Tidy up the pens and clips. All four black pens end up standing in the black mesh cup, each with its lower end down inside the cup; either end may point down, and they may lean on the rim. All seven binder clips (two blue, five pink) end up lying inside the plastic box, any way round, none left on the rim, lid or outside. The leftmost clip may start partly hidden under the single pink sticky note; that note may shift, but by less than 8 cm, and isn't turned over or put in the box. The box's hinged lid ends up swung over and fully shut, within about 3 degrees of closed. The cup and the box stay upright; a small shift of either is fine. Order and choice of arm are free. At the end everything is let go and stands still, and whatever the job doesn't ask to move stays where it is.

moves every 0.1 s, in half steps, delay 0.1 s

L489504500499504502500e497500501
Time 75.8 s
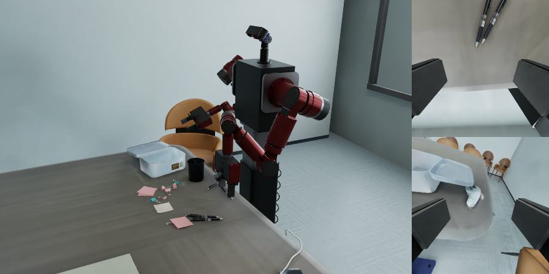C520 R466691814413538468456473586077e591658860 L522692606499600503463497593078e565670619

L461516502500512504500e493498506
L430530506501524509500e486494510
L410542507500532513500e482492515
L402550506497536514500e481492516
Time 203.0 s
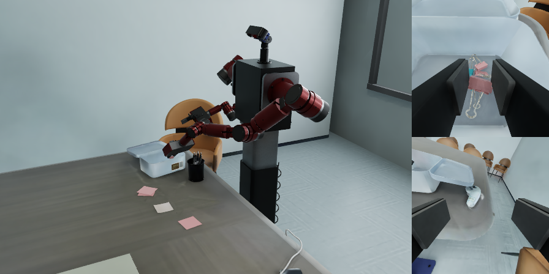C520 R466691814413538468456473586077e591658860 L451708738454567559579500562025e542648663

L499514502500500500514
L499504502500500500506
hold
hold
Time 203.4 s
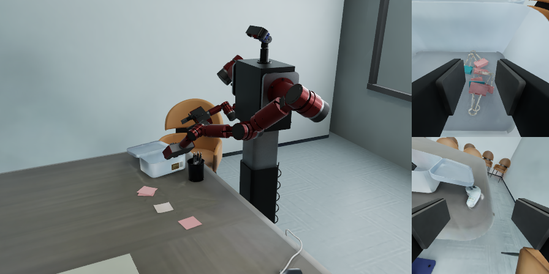C520 R466691814413538468456473586077e591658860 L451710738454567559579500562032e541647665

hold
hold
hold
L500488500
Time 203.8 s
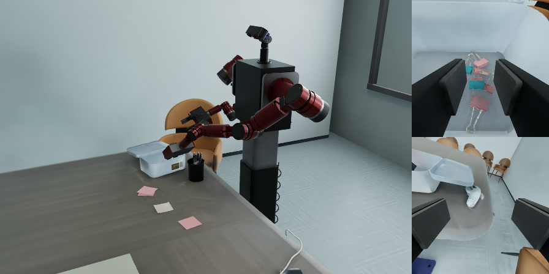C520 R466691814413538468456473586077e591658860 L451710738454567559579500562032e541647665

L500476500
L501474498
L501474498
L500474500
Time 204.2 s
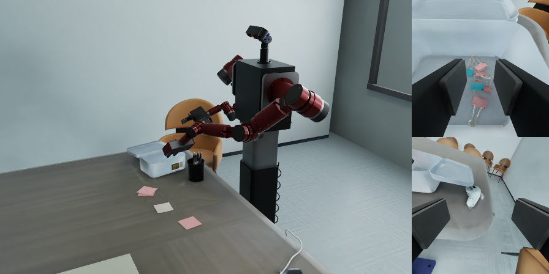C520 R466691814413538468456473586077e591658860 L451705738454567559579500562032e542648663

L500472500
L500472500
L498474499
L498472499
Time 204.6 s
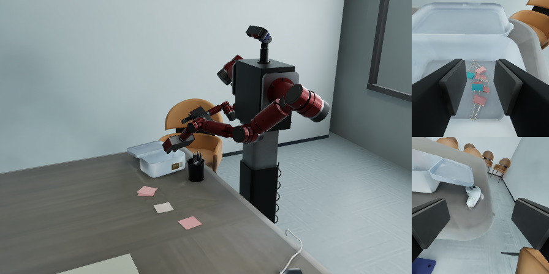C520 R466691814413538468456473586077e591658860 L451699738454567559579500562032e541649661

L500472500
L500472500
L498472499
L498472499
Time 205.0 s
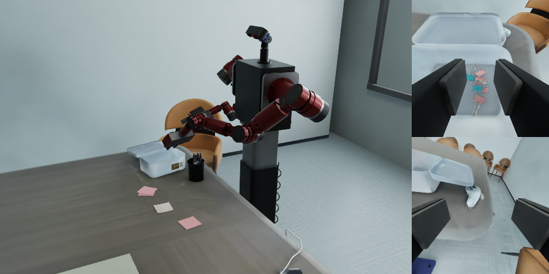C520 R466691814413538468456473586077e591658860 L451694738454567559579500562032e541648660

L500472500
L500472500
L500472500
L498484499
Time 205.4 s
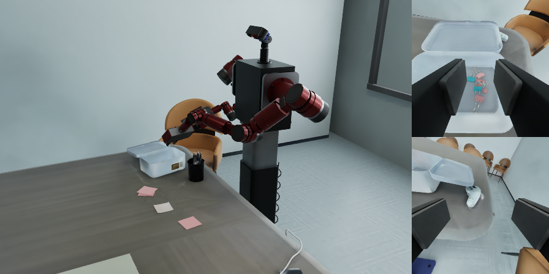C520 R466691814413538468456473586077e591658860 L451688738454567559579500562032e540647660

L498496499
hold
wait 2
L482506463498494499500e499502487
L438520373499476497500e495504451
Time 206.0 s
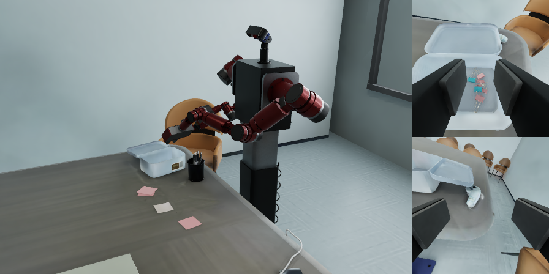C520 R466691814413538468456473586077e591658860 L450687737454567558578500562032e540647658

L398524268498456495500e491502414
L389514207498448495500e493496397
L409494217500450500500e498490403
L445486303499466502500e502492432
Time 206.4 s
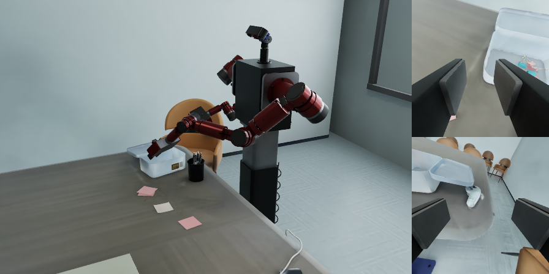C520 R466691814413538468456473586077e591658860 L429690682438568539552498585031e539647642

L479492418499486502500e502496473
L497498484
hold
hold
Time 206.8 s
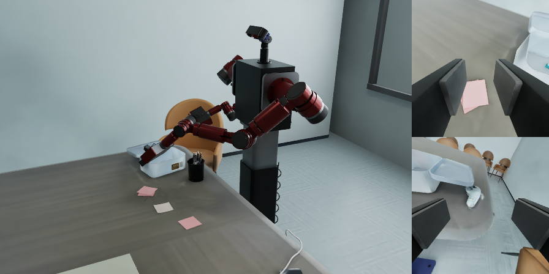C520 R466691814413538468456473586077e591658860 L426688672435568535547499588031e539646636

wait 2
R499500497498500499500e498502499
R497504490492502497500e494506500
R494506483484502496500e487512501
R489510472477502494500e480518501
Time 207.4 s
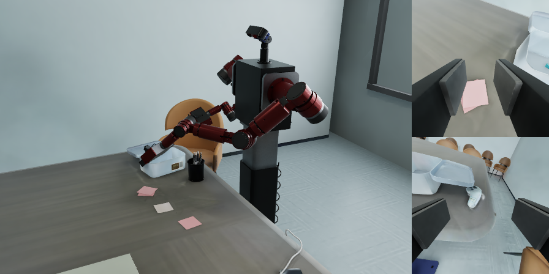C520 R465692812414537466457479588077e589659860 L426689672435568535547499588031e539646636

R485512465469504491500e474524501
R484512458466504489500e470528502
R482514455462504486500e466530500
R479514452459504483500e461532501
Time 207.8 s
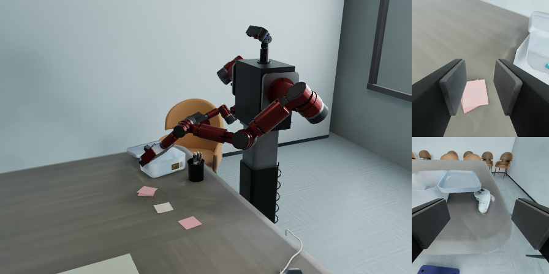C520 R462695803416535460459507591077e584665860 L426689672435568535547499588031e539646636

R478514449458504482500e458532499
R476514449458504482500e453532500
R475514448458504480500e451530499
R474514450459504478500e449530498
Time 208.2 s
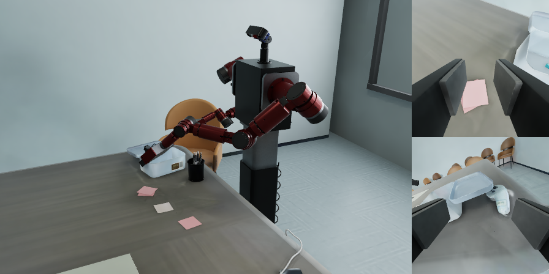C520 R458698792419533451466542585077e575671860 L426689672435568535547499588031e539646636

R474512454459504478500e451526499
R475510459463504480500e451524499
R474510461467504479500e454520498
R475510465469504480500e456518497
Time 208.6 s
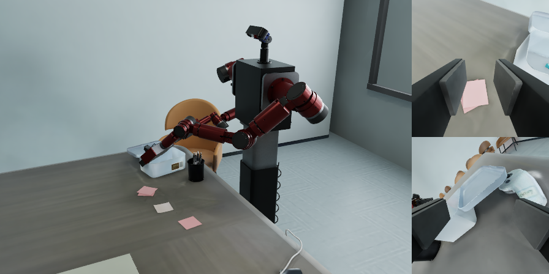C520 R453701784422532446477566571077e566675860 L426689672435568535547499588031e539646636

R477508470473504481500e460514498
R481508476478504485500e467512498
R484504481481504489500e473508498
R488504487488502491500e479506499
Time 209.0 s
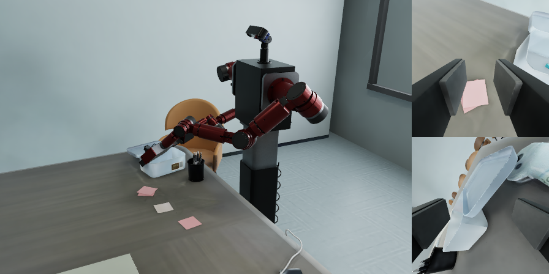C520 R449702779425531442489581557077e558678859 L426689672435568535547499588031e539646636

R492502493494500493500e487504500
R497500497e494502500
hold
hold
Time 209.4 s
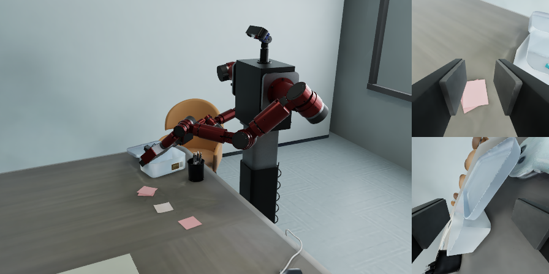C520 R448703777426531441492584554077e556679859 L426689672435568535547499588031e539646636

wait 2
R491504495
R481508487
R478508483
R478506483
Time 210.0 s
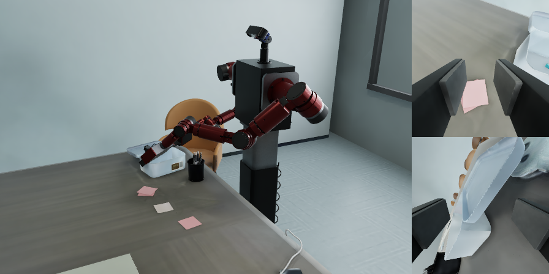C520 R445704775426531441492584554077e553680857 L426689672435568535547499588031e539646636

R480508484
R480508484499502502500e488510474
R478508483
R479508482
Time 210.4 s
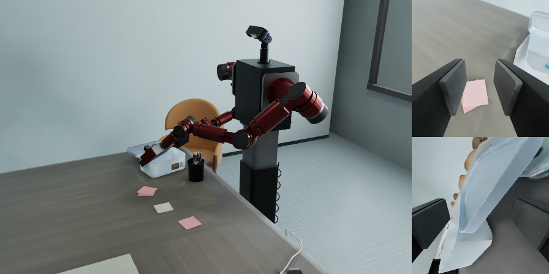C520 R441706772425531441492584554077e550682854 L426689672435568535547499588031e539646636

R481500487505498504500
R483496489510496508500
R490488498517492517487
R498478506523488524487
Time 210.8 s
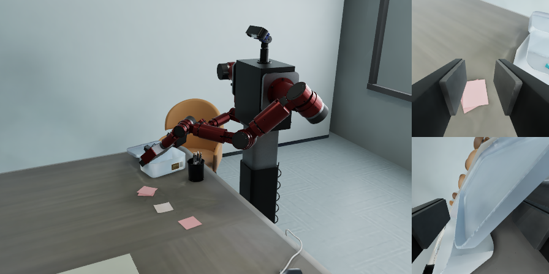C520 R437705770425530441485579559070e546683853 L426689672435568535547499588031e539646636

R502476507525488524495
R502474505525488524500
R505474504523490524490
R506474502523490524490
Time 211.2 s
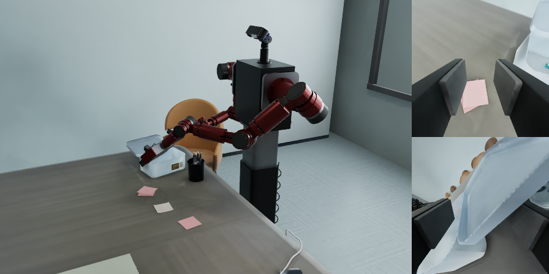C520 R438700771425527440468565569064e543682857 L426689672435568535547499588031e539646636

R507476498523490524492
R508476496525490524494
R511476493524490522493
R512476492523490524494
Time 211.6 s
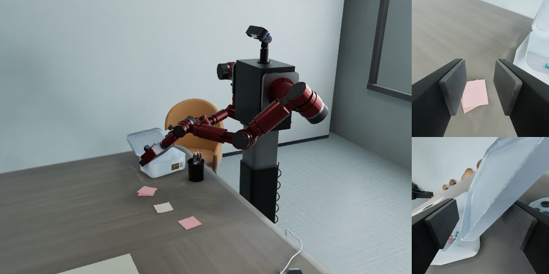C520 R439695770425525439453544576053e541680861 L426689672435568535547499588031e539646636

R510478491523490524500
R510480489524490522500
R512480485523490524500
R513480483521492523500e490498503
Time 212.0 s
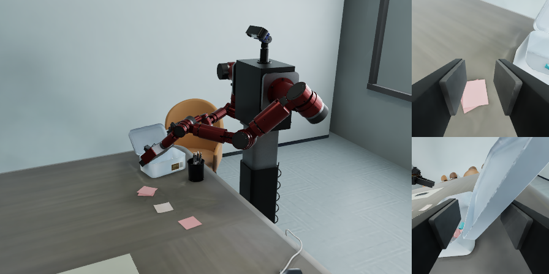C520 R442690767425522438440518578050e538679865 L426689672435568535547499588031e539646636

R513484483522492521500
R513484481521492523500
R513486481522492521500
R514488480522490517500
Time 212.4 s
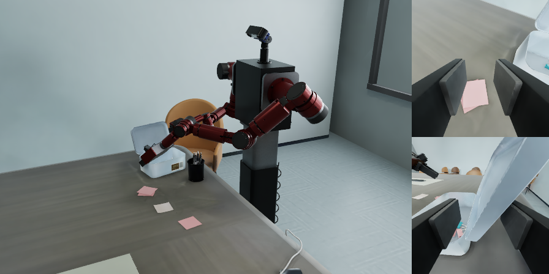C520 R445687764425520437435497576050e535678866 L426689672435568535547499588031e539646636

R513488477523490517500
R512488479523490517500
R515490478522490517500
R515492478521490518500
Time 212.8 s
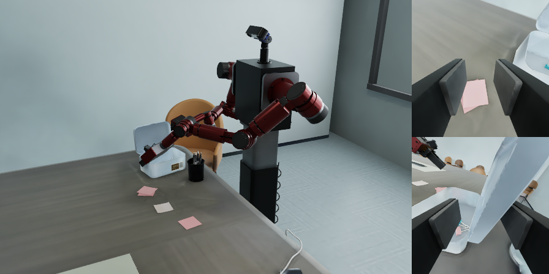C520 R448685760427522436432476569050e527677867 L426689672435568535547499588031e539646636

R515496476520490516500
R515498478520492516500
R515498476520492516500
R515502476520490516500
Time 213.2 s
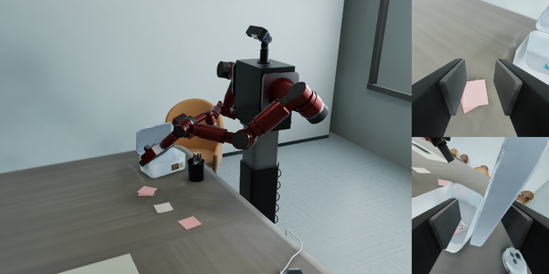C520 R451684755428523434432458560050e522676866 L426689672435568535547499588031e539646636

R513504475518490515500
R513506477518492515500
R515506478518492515500
R515508478518492515500
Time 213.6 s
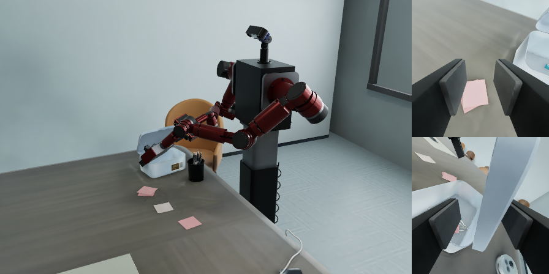C520 R454685750430525433434442548050e518676863 L426689672435568535547499588031e539646636

R512510479518490515500
R512512479518490515500
R511514481518492515505
R512514479518492515505
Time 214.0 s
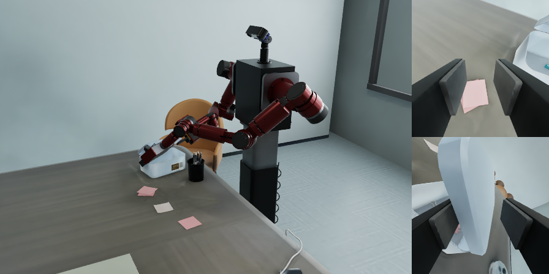C520 R457688746431526432439429535051e515676861 L426689672435568535547499588031e539646636

R510516480517492517500
R509518482516492514500e465490491
R511520483516492514500e458486493
R508516484517490517500
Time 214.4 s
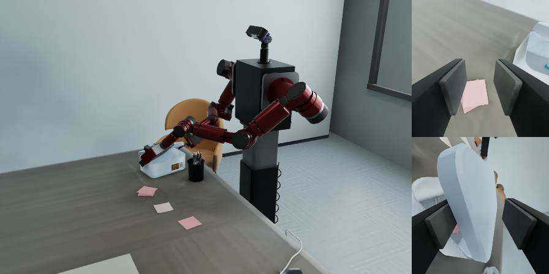C520 R459692741433527431447418520054e511675859 L426689672435568535547499588031e539646636

R511506498510494508500
R516496514
R518494520e487486519
R518496520e483484517
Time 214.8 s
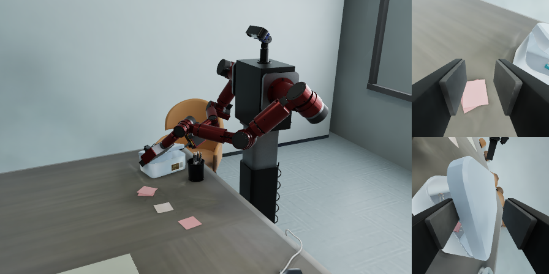C520 R462692742433527431449415515054e509674859 L426689672435568535547499588031e539646636

R515490518501500503524
R515490516500500500524
R512494509500500500509
R508490507e485490505
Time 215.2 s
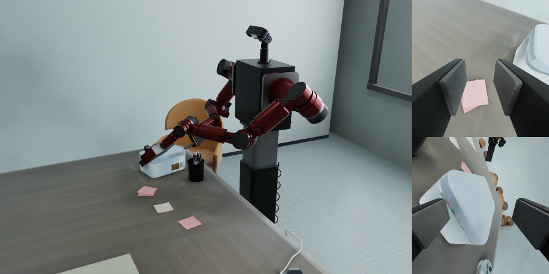C520 R465690746433527431450415515079e507672862 L426689672435568535547499588031e539646636

R507482509e480486508
R505474508
R506474507
R507476505
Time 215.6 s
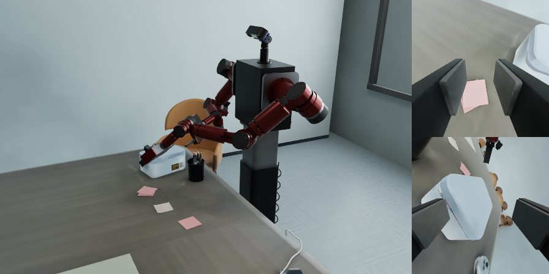C520 R467686747433527431450415515079e505670864 L426689672435568535547499588031e539646636

R506476507
R506474507e478486502
R506474507e472484500
R502484501
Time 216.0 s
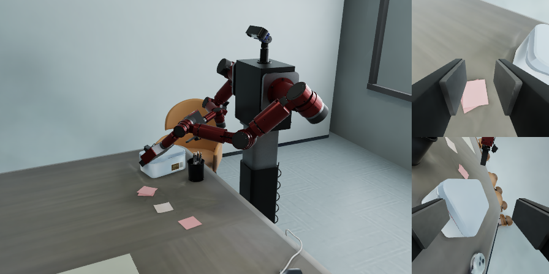C520 R468681749433527431450415515079e503669864 L426689672435568535547499588031e539646636

hold
hold
hold
hold
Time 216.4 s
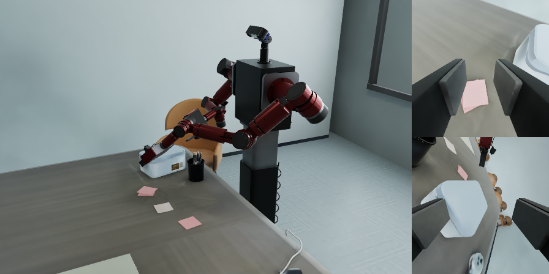C520 R468680749433527431450415515079e502668864 L426689672435568535547499588031e539646636

hold
hold
hold
hold
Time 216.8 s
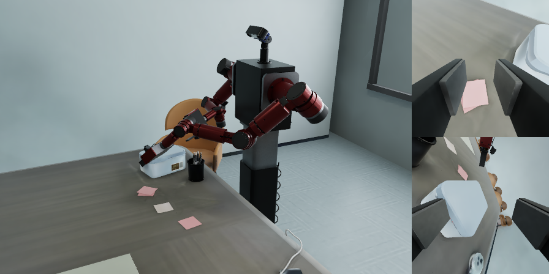C520 R468680749433527431450415515079e502668864 L426689672435568535547499588031e539646636

hold
hold
hold
hold
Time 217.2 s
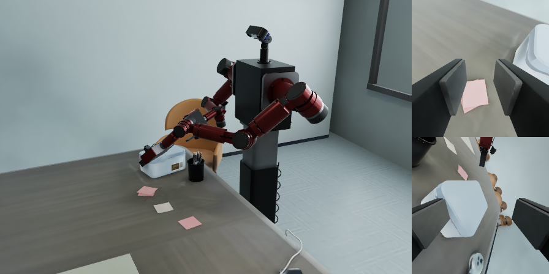C520 R468680749433527431450415515079e501668864 L426689672435568535547499588031e539646636

hold
hold
hold
hold
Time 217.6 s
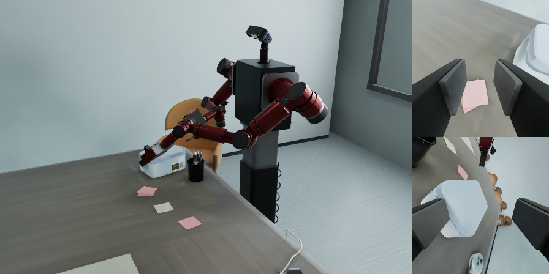C520 R468680749433527431450415515079e501668864 L426689672435568535547499588031e539646636

done
